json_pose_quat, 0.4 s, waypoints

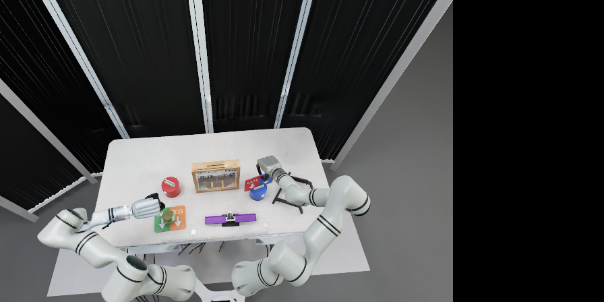R 426 -226 179, -16 40 -90, 95 30 -3, 4, tips -13 101 101, -31 108 129, -29 87 77, -41 86 60, -60 81 54. L 344 249 163, 51 -11 -85, -19 -98 1, 0, tips 12 98 100, 39 103 131, 36 84 80, 49 85 63, 64 81 53. Camera -121 -46 1233, 55 -2 -83, -6 -100 -1
{"right": {"position": [0.426, -0.226, 0.179], "rotation": [0.186, -0.581, -0.784, -0.116], "gripper": 0.004, "thumb": [-0.013, 0.101, 0.101], "index": [-0.031, 0.108, 0.129], "middle": [-0.029, 0.087, 0.077], "ring": [-0.041, 0.086, 0.060], "little": [-0.060, 0.081, 0.054]}, "left": {"position": [0.344, 0.249, 0.163], "rotation": [0.029, 0.958, -0.093, 0.269], "gripper": 0.000, "thumb": [0.012, 0.098, 0.100], "index": [0.039, 0.103, 0.131], "middle": [0.036, 0.084, 0.080], "ring": [0.049, 0.085, 0.063], "little": [0.064, 0.081, 0.053]}}

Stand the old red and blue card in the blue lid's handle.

{"right": {"position": [0.425, -0.227, 0.178], "rotation": [0.185, -0.582, -0.783, -0.116], "gripper": 0.024, "thumb": [-0.015, 0.099, 0.106], "index": [-0.032, 0.116, 0.132], "little": [-0.060, 0.081, 0.055]}, "left": {"rotation": [0.029, 0.958, -0.093, 0.270], "thumb": [0.013, 0.098, 0.101], "index": [0.039, 0.102, 0.131]}}
